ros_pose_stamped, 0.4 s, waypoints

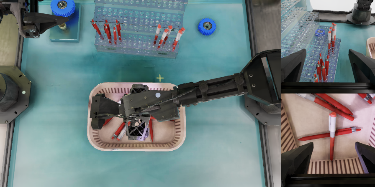R -77 -12 92, 2 -12 -99, 100 -6 3, 63. L 178 194 269, 10 -99 -14, -99 -11 1, 62. Camera -161 6 793, 21 -2 -98, 0 -100 2
right_pose: {position: {x: -0.0769, y: -0.0115, z: 0.0916}, orientation: {x: 0.729, y: 0.682, z: -0.034, w: 0.051}}
right_gripper: {position: 0.0631}
left_pose: {position: {x: 0.1777, y: 0.1940, z: 0.2691}, orientation: {x: 0.562, y: -0.501, z: 0.487, w: 0.442}}
left_gripper: {position: 0.0621}

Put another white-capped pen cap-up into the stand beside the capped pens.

right_pose: {position: {x: -0.0767, y: -0.0322, z: 0.0210}, orientation: {x: 0.732, y: 0.676, z: -0.043, w: 0.068}}
right_gripper: {position: 0.0251}
left_pose: {position: {x: 0.1778, y: 0.1940, z: 0.2704}, orientation: {x: 0.562, y: -0.501, z: 0.487, w: 0.443}}
left_gripper: {position: 0.0638}
